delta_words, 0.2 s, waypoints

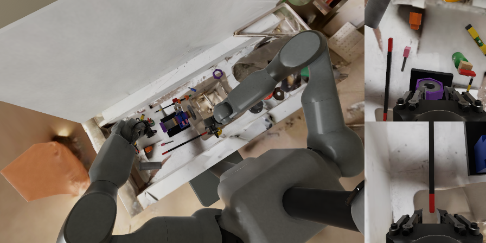R 159 1003 120, -10 98 -18, -44 12 89, 28. L -159 885 124, 21 97 16, -60 0 80, 36. Camera 1069, 0 98 18, 100 0 0

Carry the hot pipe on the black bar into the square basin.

R right 0 open 1 L left 18 down 18 near 18 cw 8 close 1
